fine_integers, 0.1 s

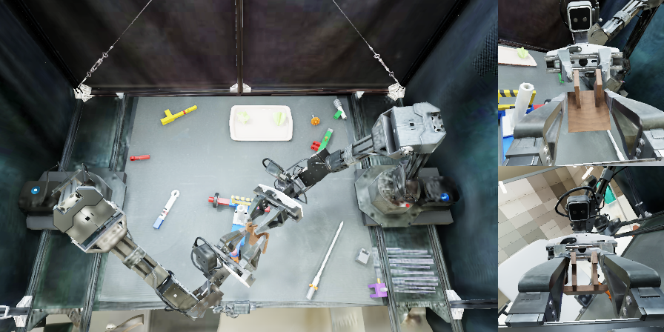R -135 -29 209, -66 73 19, 57 65 -50, 32. L -148 -34 179, 76 -65 2, -57 -66 48, 49. Camera -319 -5 974, 41 -2 -91, -2 -100 2
-13463,-2874,20870,-8786,-10716,-2511,3173,-14811,-3414,17936,17565,-1755,14831,4950

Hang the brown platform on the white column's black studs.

-13463,-2875,20883,-8785,-10716,-2512,0,-14618,-3358,18632,17510,-1668,14763,4926
